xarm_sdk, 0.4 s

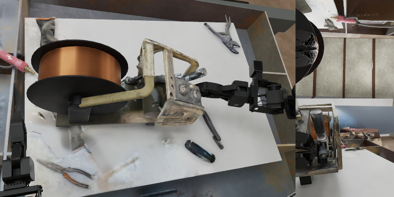R 495 -179 158, 26 92 -29, -7 -28 -96, 0. L 394 331 181, 99 11 -5, 5 1 100, 0. Camera 166 195 850, 37 -27 -89, -9 -96 26
right.set_servo_cartesian([494.9, -178.7, 158.3, -107.0, -0.5, -15.8])
right.set_gripper_position(0)
left.set_servo_cartesian([394.0, 331.0, 181.1, 93.0, 0.2, 96.5])
left.set_gripper_position(0)

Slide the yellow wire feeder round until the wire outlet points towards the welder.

right.set_servo_cartesian([467.1, -169.9, 150.6, -107.5, 1.3, -13.1])
left.set_servo_cartesian([394.2, 331.0, 181.1, 93.0, 0.0, 96.5])
